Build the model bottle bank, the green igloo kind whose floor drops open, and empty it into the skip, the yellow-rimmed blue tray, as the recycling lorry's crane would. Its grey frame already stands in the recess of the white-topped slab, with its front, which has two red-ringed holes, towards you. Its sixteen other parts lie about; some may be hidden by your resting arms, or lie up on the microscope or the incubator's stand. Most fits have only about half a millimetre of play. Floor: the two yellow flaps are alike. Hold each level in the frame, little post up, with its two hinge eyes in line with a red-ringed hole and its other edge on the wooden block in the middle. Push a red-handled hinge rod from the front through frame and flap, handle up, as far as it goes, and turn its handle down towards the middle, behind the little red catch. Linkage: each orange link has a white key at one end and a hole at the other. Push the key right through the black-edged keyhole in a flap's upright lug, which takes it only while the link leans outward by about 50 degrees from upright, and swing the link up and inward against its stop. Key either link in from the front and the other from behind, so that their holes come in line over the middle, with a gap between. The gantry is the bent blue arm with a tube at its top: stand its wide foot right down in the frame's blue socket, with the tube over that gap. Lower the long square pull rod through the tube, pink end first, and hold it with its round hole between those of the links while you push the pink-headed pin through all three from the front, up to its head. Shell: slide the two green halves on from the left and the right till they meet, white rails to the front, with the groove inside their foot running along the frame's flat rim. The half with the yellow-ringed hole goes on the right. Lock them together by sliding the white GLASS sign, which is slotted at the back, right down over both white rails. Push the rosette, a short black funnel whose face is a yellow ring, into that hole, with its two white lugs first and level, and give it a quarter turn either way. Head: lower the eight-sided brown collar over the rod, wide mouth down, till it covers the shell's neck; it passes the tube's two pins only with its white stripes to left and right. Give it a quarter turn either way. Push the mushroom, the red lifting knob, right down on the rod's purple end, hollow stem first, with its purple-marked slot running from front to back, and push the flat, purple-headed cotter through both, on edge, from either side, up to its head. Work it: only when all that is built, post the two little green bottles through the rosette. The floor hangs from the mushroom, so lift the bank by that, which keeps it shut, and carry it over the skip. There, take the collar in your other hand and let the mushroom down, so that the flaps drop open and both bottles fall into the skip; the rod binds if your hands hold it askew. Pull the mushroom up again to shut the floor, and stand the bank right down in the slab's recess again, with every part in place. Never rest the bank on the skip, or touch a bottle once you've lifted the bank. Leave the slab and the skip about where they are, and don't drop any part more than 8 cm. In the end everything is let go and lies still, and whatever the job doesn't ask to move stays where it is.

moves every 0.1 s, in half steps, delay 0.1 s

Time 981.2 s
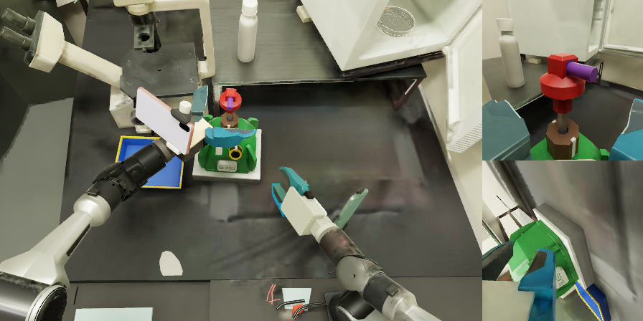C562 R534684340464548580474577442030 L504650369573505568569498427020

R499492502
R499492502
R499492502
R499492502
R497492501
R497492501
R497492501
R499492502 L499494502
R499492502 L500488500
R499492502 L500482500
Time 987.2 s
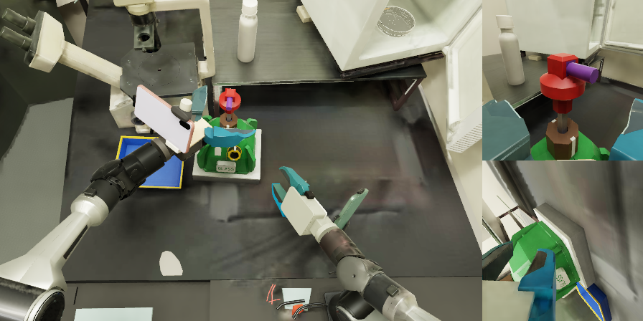C562 R534684340464548580474577442030 L504650368572508568569498427020

R497494501 L502466501505500496500
R499494502 L500466500508500495500
R499494502 L499468502506500494500
R499494502 L500468500507500497500
R499494502 L500466500506500494500
R499494502 L499468502506500494500
R497494501 L499468502507500497500
R497494501 L500468500505500496500
R499494502 L500466500506500494500
R499494502 L499468502508500495500
R499494502 L499468502507500497500
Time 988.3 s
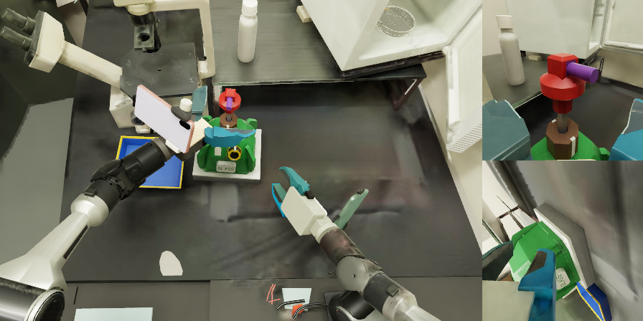C562 R534684340464548580473577442030 L504650368572508568569498427020

R499494502 L500466500505500496500
R499494502 L500466500506500494500
R499494502 L499468502506500494500
R499494502 L499466502507500497500
R499494502 L499468502507500497500
R501496503 L502468501506500494500
R501496503 L500466500508500495500
R501496503 L499468502507500497500
L499468502505500496500
L499466502506500494500
L500466500506500494500
L502468501507500497500
L502468501507500497500
L499466502508500495500
L499466502508500495500
L499468502505500496500
L500468500506500494500
L500466500506500494500
L500466500507500497500
L499468502506500494500
L499468502506500494500
L500466500507500497500
L502466501506500494500
L500466500508500495500
L499468502507500497500
L499468502506500494500
L499466502506500494500
L502468501507500497500
L502466501506500494500
L499466502506500494500
L499468502505500496500
L499468502506500494500
L500466500506500494500
L502466501507500497500
L502468501507500497500
L499468502508500495500
L499468502508500495500
L500466500506500494500
L502466501506500494500
L500468500505500496500
L499468502506500494500
L499466502506500494500
L500466500507500497500
L502468501506500494500
L500468500508500495500
L500466500507500497500
L500466500506500494500
L500468500506500494500
L500468500507500497500
L500466500506500494500
L499466502506500494500
L499468502507500497500
L500468500506500494500
L502466501508500495500
L500468500507500497500
L500468500506500494500
L499468502506500494500
L500468500505500496500
L500466500506500494500
L500466500506500494500
L500468500507500497500
L499468502508500495500
L499468502506500494500
L500468500506500494500
L502468501506500494500
L502468501506500494500
L500468500506500494500
L500466500506500494500
L500468500506500494500
L500468500506500494500
L500468500506500494500
L502468501506500494500
L500468500506500494500
L500468500505500496500
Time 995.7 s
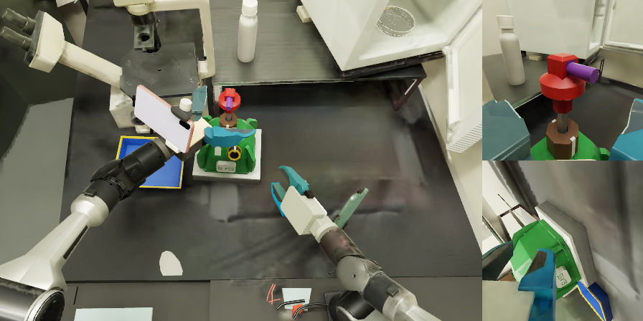C562 R533683340464547581474578443030 L504649369572508569569498428020

L502472501505502496500
L502472501507502497500
L502470501507502497500
L503470499507502497500
L506470499507502497500
L506472499507502497500
L503472499507502497500
L503472499507502497500
L503470499505502496500
L504470500505502496500
L503472499507502497500
L503470499507502497500
L503470499507502497500
L504470500505502496500
L504470500507502497500
L504470500507502497500
L503470499505502496500
L503470499505502496500
L503472499505502496500
L504470500505502496500
L504470500505502496500
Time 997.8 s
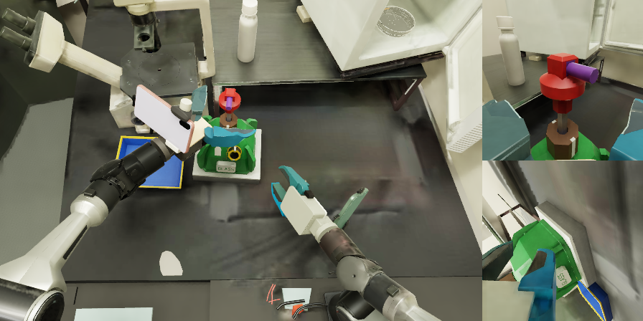C562 R533683340464547581474578443030 L504649368572508569569498428020

L503470499505500496500
L503470499505500496500
L502472501505500496500
L501472503505500496500
L501472503505500496500
L499472502505500496500
L499472502505500496500
L501470503505500496500
L502472501505500496500
L501472503505500496500
L499472502505500496500
L499470502505500496500
L501470503505500496500
L501472503505500496500
L501470503505500496500
L501470503505500496500
L499472502505500496500
L499470502505500496500
L501470503505500496500
L501470503505500496500
L501470503505500496500
L501472503505500496500
L499472502505500496500
L499472502505500496500
L501472503505500496500
L502472501505500496500
L502472501505500496500
L501472503505500496500
L501472503505500496500
L499472502505500496500
L501472503505500496500
L501472503505500496500
L502472501505500496500
L499472502505500496500
L499472502505500496500
L501472503505500496500
L502472501505500496500
L502472501505500496500
L499472502505500496500
L499472502505500496500
L501472503505500496500
L502472501505500496500
L501472503505500496500
L499472502505500496500
L499472502505500496500
L501472503505500496500
L502472501505500496500
L502472501505500496500
L499472502505500496500
L499472502505500496500
L501472503505500496500
L502472501505500496500
L502472501505500496500
L499472502505500496500
L501472503505500496500
L501472503505500496500
L499472502505500496500
L499472502505500496500
L501472503505500496500
L502472501505500496500
L502472501505500496500
L499472502505500496500
L499468502506500494500
L499464502506500494500
L502458501505502491500
L502454501505502491500
L503446495505502491500
L506438487505502491500
L504430482507502493500
L504422479507502493500
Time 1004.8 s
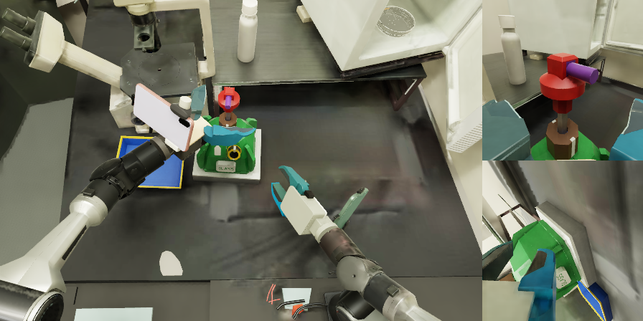C562 R533683340464547581474578443030 L503649369571510569570497428020

L508424479510504492500
L510428483512506491500
L513436487512506491500
L515438488512506491500
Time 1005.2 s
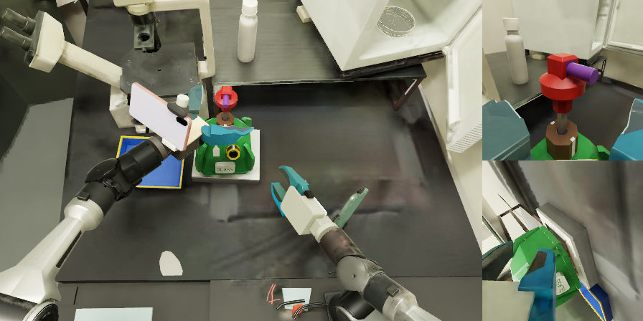C562 R533683340464547581474578443030 L502647368570511570571497430020

L515436488511506490500
L516436486512506491500
L516436486512508491500
L517434484513508490500
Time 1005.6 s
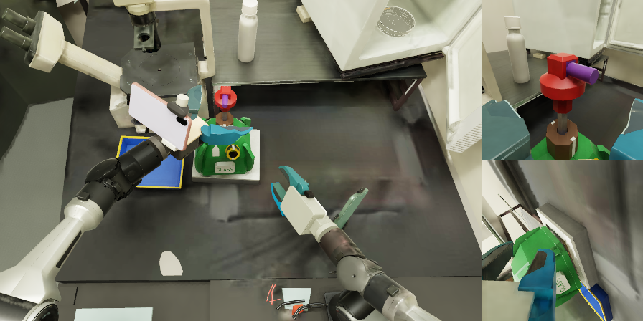C562 R533683340464547581474578443030 L501647368570512571571497430020

L518434485513508490500
L518434485513508490500
L518432485512508488500
L518434485512508488500
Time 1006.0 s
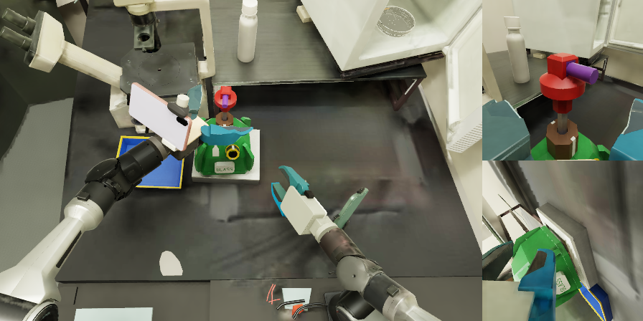C562 R533683340464547581474578443030 L501648368570512571571497430020

L518434485512508488500
L500500500500500500500
hold
L501492498
L504490498
L504490498
L503494499
L500498500500500500500
L500500500
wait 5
L501494498
L502490497501502498500
L505486496504502498500
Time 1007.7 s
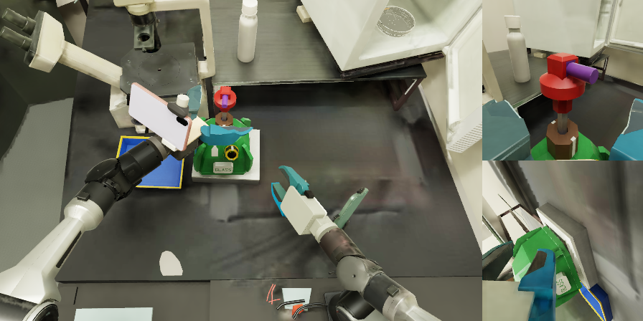C562 R533683340464547581474578443030 L501648368569512571572497430020

L505482496
L506482494
L506482494
L505482496
L506482494
L506482494
L506482494
L506482494
L506482494
L505482496
L508484495
L508484495
L506482494
L505484496
L508484495
L508482495
L508482495
L508484495
L508484495
L506482494
L506482494
L508484495
L508484495
L506482494
L506482494
L508484495
L508484495
L508482495
L508482495
L508482495
L508482495
L508484495
L508484495
L505484496
L505484496
L507484497
L508484495
L505484496
L505484496
L508484495
L505484496
L505484496
L508484495
L507484497
L505484496
L505484496
L505484496
L505484496
L505484496
L505486496
L505486496
L505484496
L505484496
L505486496
L507486497
L505484496
L505484496
L507486497
L505486496
L505484496
L505484496
L505486496
L505486496
L505484496
L505484496
L505486496
L505486496
L505484496
L505484496
L507486497
L505486496
L505484496
L505484496
L505486496
L507486497
L505486496
L505484496
L505486496
L507484497
L507484497
L505486496
L505484496
L508486495
L505484496
L505486496
L505486496
L505484496
L505484496
L505486496
L507486497
L505486496
L505486496
L507484497
L505486496
L505484496
L505484496
L505486496
L505486496
L505484496
L505484496
L505486496
L505486496
L505484496
L507486497
L505486496
L505484496
L505484496
L507486497
L507486497
L505484496
L505486496
L505486496
L505484496
L507486497
L506480494503504495500
L507476493505504496500
L507472493505504496500
L508468491508504495500
L508468491506504494500
L510470492506504494500
L510470492506504494500
L510470492506504494500
L510470492506504494500
L510470492506504494500
L508470491506504494500
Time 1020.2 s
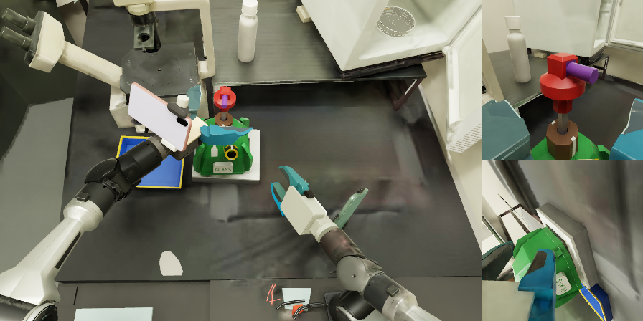C562 R533683340464547581474578443030 L501648368569512571572498430020

L508472491505504496500
L509478494505504496500
L508482495
L508484495
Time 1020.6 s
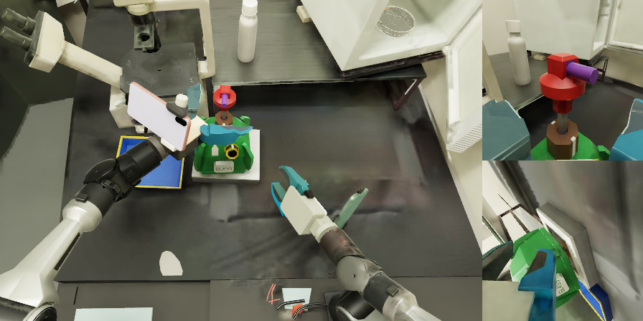C562 R533683340464547581474578443030 L501646368570511571572498430020

L508484495
L508484495
L508486495
L508486495
L508486495
L508486495
L508486495
L507486497
L504490498
L503490499
